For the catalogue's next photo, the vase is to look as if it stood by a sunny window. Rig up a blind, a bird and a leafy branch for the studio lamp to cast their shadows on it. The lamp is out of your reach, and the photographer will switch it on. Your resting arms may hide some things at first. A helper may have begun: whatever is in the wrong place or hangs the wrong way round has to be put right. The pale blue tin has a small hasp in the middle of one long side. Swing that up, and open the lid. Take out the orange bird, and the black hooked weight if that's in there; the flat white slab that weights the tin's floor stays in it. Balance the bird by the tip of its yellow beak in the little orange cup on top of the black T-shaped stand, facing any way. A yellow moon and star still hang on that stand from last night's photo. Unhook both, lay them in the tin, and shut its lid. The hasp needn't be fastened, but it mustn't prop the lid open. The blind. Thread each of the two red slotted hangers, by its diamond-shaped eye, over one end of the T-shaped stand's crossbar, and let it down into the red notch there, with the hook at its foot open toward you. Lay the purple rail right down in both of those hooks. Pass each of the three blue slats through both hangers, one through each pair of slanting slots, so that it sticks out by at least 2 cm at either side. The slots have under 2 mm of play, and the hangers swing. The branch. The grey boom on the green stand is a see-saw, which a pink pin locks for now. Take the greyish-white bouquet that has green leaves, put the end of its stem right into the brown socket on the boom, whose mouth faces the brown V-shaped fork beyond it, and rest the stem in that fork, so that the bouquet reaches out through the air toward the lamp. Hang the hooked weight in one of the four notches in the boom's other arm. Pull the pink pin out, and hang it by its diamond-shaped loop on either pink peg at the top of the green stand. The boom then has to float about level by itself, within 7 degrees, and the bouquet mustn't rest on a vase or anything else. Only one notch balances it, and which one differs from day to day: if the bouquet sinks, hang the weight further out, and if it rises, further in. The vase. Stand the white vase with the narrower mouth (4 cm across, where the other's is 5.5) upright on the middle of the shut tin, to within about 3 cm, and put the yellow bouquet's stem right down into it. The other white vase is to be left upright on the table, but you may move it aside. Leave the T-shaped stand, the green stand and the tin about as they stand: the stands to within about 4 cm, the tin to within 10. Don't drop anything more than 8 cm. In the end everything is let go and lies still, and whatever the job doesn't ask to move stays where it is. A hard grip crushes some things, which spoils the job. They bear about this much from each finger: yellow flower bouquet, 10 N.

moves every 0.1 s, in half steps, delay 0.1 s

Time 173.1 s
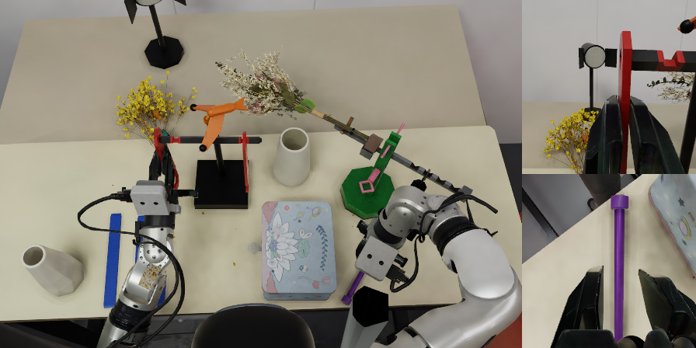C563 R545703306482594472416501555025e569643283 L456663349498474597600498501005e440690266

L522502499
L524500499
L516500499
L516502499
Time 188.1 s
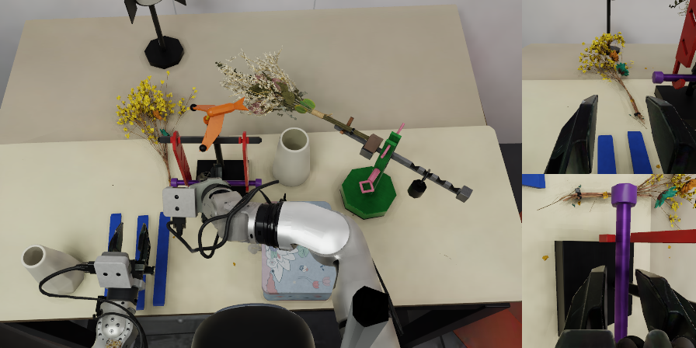C563 R469694347466572561500435576020e522647302 L440688323500501600600499500034e432683233

R527454443499490488500 L525550483458498494500
R519458433499478476500 L529556481456498494500
R539470440493474478514 L527552479460498496500
R559482447483476481514 L525546479462498498500
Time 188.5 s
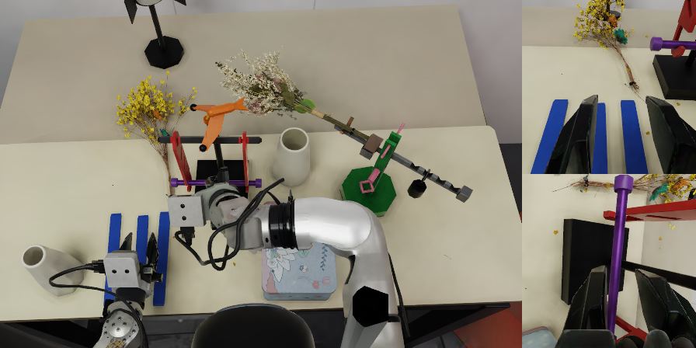C563 R475686340469573560490434575023e528641302 L443695321498522597600497503034e430681234

R560490455481480487507 L521536483468500500500
R554488463480482493500 L519534481470502502500
R561486475482486497500 L519534481472502503500
R569480483486488497500 L519532479472500503500
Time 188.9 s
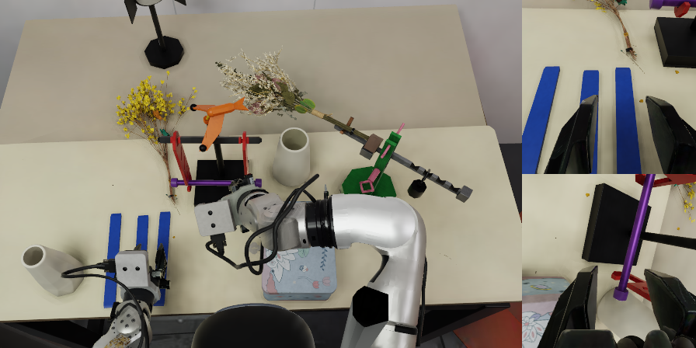C563 R487683334470581549479444580033e540633300 L446702318497540591600499504034e429680236

R539488484490488499500 L515524485480500501500
R541486488494490496500 L510514491488502501500
R550484493498492494500 L506506496
R572476500500496492500 L504502498
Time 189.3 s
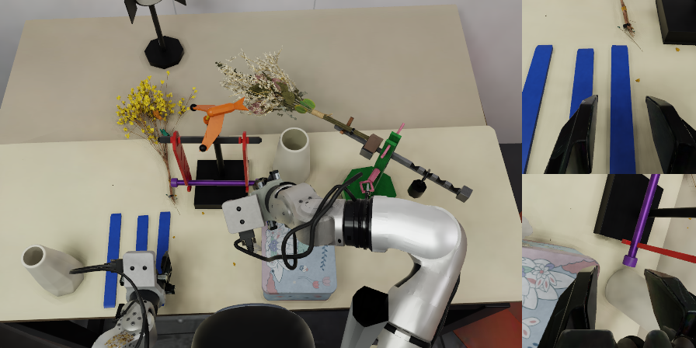C563 R498680333469585544475448582033e550630296 L448705316496550587600501504034e428680237

R542488494498494496500 L504502498
R544486496500494494500 L504502500
R554484497501494490500
R568478499503496488500 Le492490504
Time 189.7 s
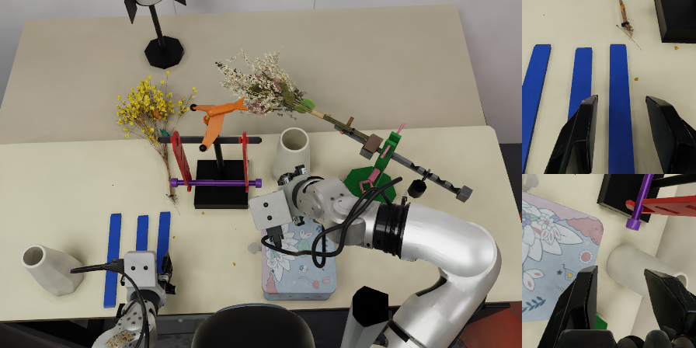C563 R509677333472585544472449581033e558628290 L448705316497550587600501504034e428680238

R544488496500494492500 Le492490502
R536492496500496492500
R532490498502496492500
R534488500502498492500
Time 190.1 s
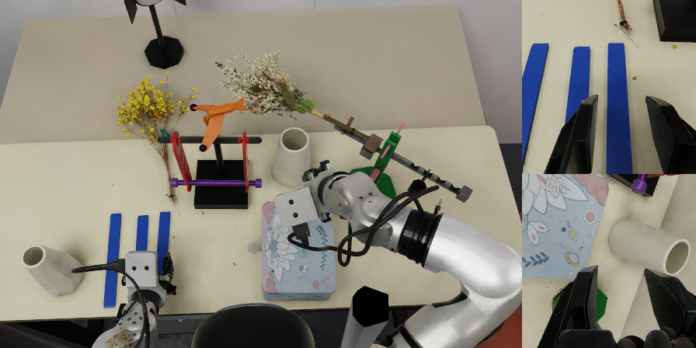C563 R518674333476586545469450581033e563627284 L449705316497550586600501503034e427679238

R526492497502498492500
R522494497500498494500
R518494499500498494500
R514494499
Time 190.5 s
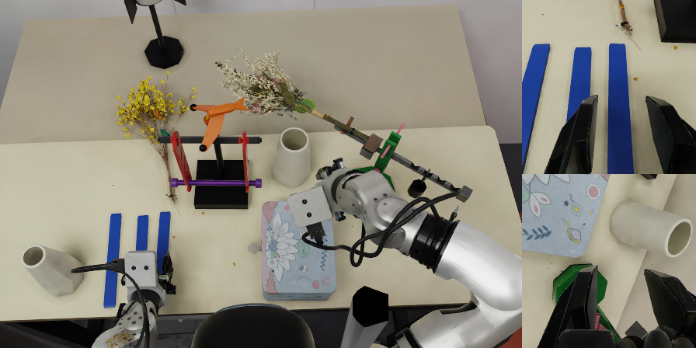C563 R524673333480587546466450580033e566627281 L448705316497550586600501504034e427679238

R514494501502500496500
R516494501
R514494501
R508496498 Le492490502
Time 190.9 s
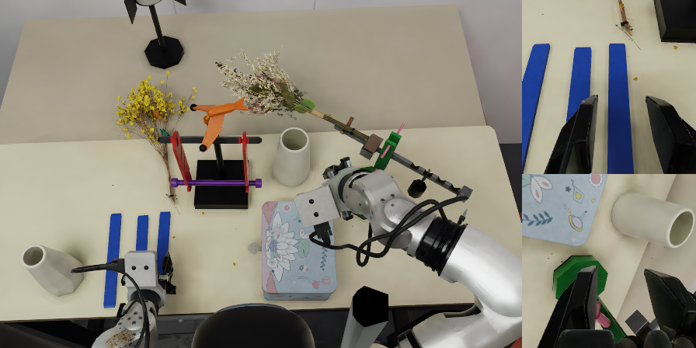C563 R527672333482587547465450579033e567627279 L448705316497550586600501504034e427679238

Le492490502
hold
hold
hold
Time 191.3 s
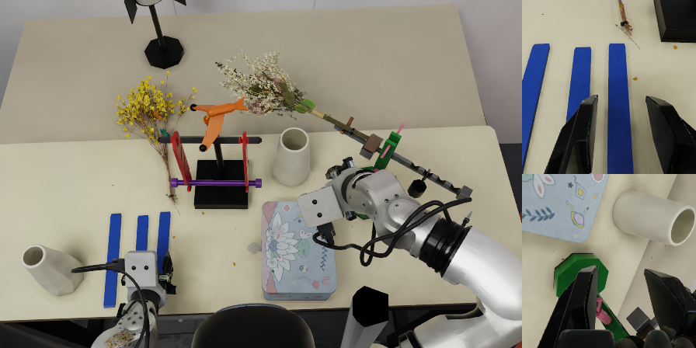C563 R527672333482587547465450579033e567627279 L448705316497550586600501503034e426678239

hold
L500516502
L500530502
L500534504
L500528504
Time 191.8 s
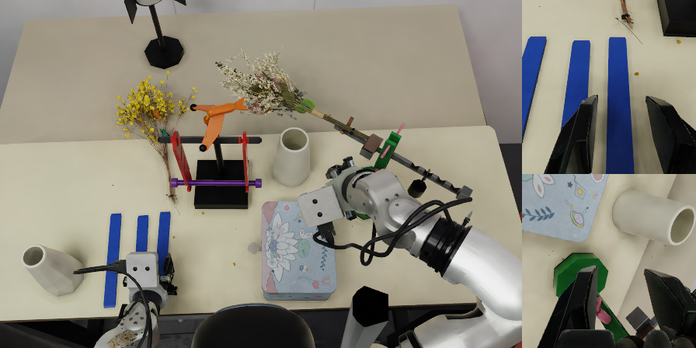C563 R527672333482587547465450579033e567627279 L448708316497551586600500504034e427679238

L500522504
L500518502
L500516502
L500514502
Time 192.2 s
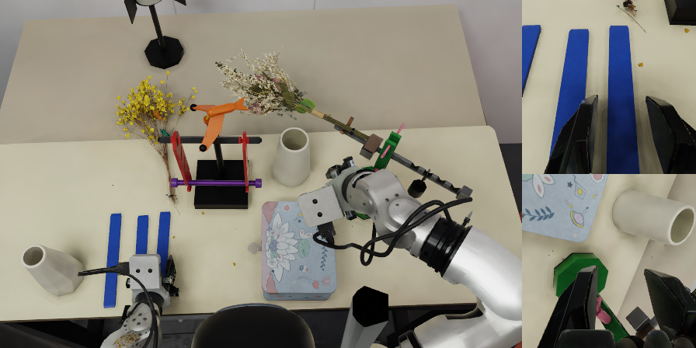C563 R527672333482587547465450579033e567627279 L448713316496551586600500504034e428681238

L500516502
L502514502
L502508502
hold
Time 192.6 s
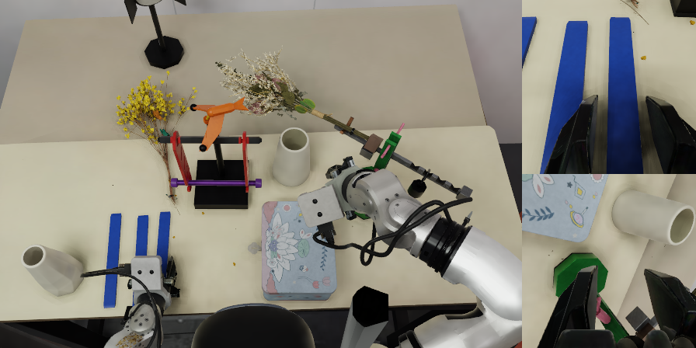C563 R527672333482587547465450579033e567627279 L448715317496550586600500504034e429682238

hold
hold
L500502498500500500466
L500502498500500500466
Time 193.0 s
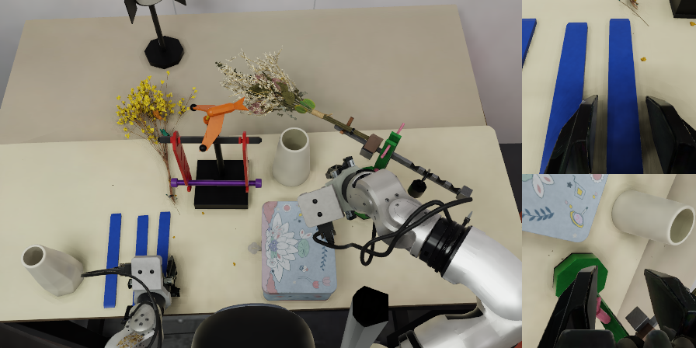C563 R527672333482587547465450579033e567627279 L448715317496550587600500504028e429682238

L502502498500500500480
L500502498500500500480
L500502498500500500480
hold
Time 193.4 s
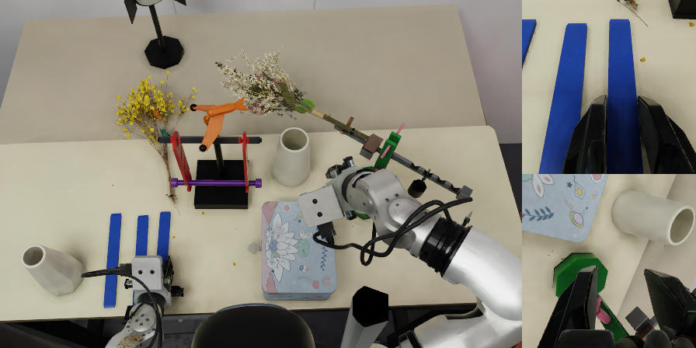C563 R527672333482587547465450579033e567627279 L448715317496549587600500504021e430682238

hold
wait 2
R500502498 L500474500
R500502498500500498500 L500446500
L512422503498508496490
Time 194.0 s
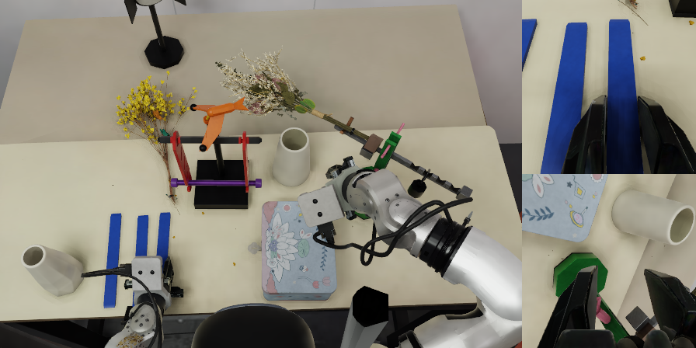C563 R527672333482587547465450579033e567627279 L448714316496551586600501504021e429681239

L524414507498514492490
L546438506495524488490
L562460505491532486490
L570474502491538486490
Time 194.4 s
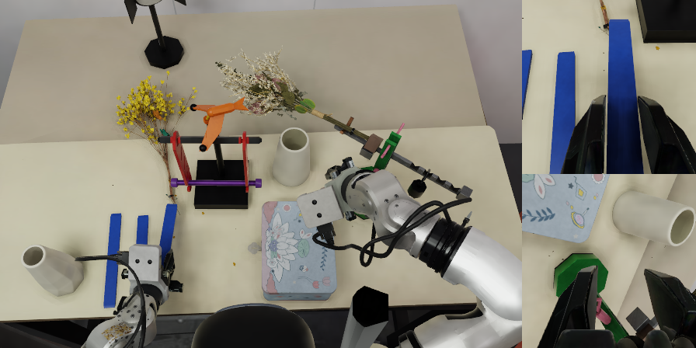C563 R527672333482587547464450579033e567627279 L453703317507554584600497493021e424676243

L572476502491540486490
L574476502497540488490
L574478502499542488490
L568478503506540492490
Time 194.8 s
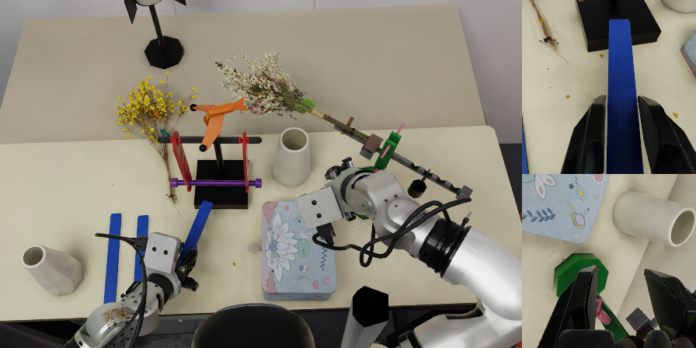C563 R527672333482587546464450579033e567627279 L466699317531555577595489469021e422675250

L566476507512540495490
L561476513520536499490
L557474517524534501490
L553476521528532503490
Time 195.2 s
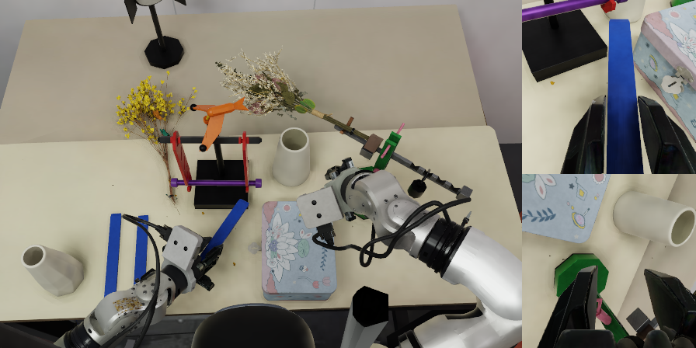C563 R527672333482587546464450579033e567627279 L479695318552549571584489446021e424676256

L551474525532532506490
L549474528534530506490
L548472532534528508490
L548474532536528510490
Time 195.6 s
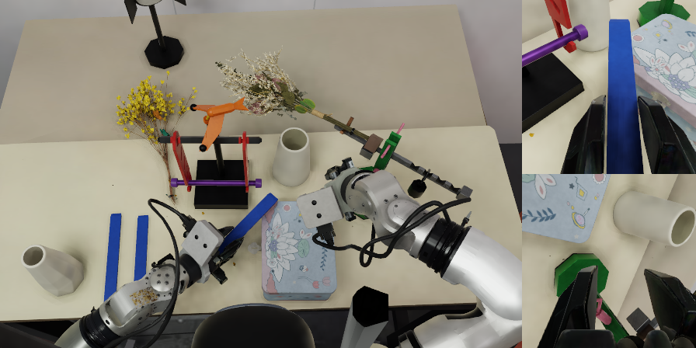C563 R527672333482587546464450579033e567627279 L488692322564539566571502430021e426678263

L546474532535526512490
L545474530535526514490
L545472530535524514490
L529480521526516509490
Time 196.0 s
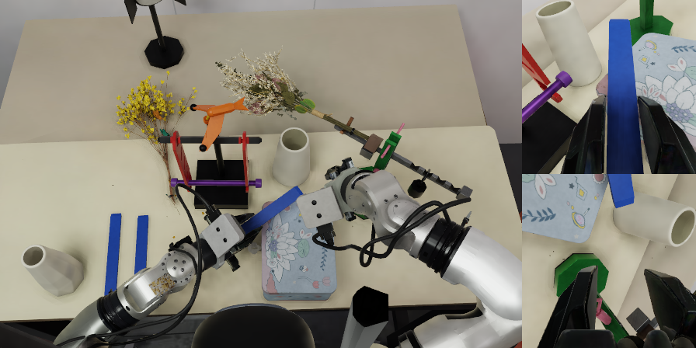C563 R527672333482587546464450579033e567627279 L497689326573532561557520421021e430679270

L525480519524514509490
L525476519524514509490
L527472521526514507490
L517478515518508505490
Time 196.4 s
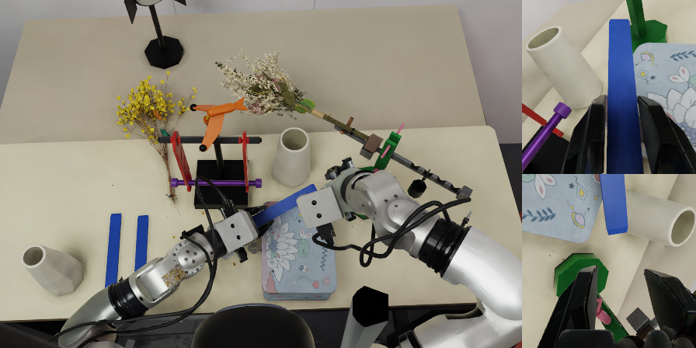C563 R527672333482587546464450579033e567627279 L502688329577530557547534419021e432678275

L513478515516506505490
L515476515516508505490
L515476517518508505490
L515474515518508503490
